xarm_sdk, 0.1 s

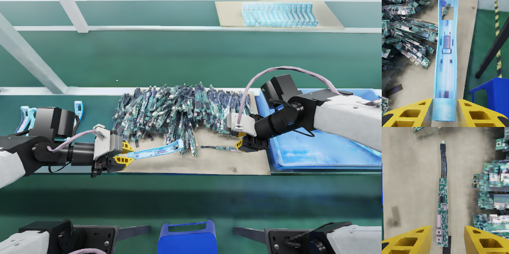R 281 -145 76, 6 49 -87, 100 -7 3, 27. L 215 178 106, 18 -80 -57, -98 -22 -1, 20. Camera 57 -1 559, 49 1 -87, 2 -100 -1
right.set_servo_cartesian([280.6, -145.0, 76.4, 177.7, -29.8, 87.1])
right.set_gripper_position(247)
left.set_servo_cartesian([215.2, 178.3, 106.0, -179.2, -55.4, -78.1])
left.set_gripper_position(183)

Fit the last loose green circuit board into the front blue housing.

right.set_servo_cartesian([275.8, -148.1, 55.7, 180.5, -29.1, 84.7])
right.set_gripper_position(239)
left.set_servo_cartesian([214.4, 178.5, 105.0, -180.9, -55.8, -76.7])
left.set_gripper_position(74)
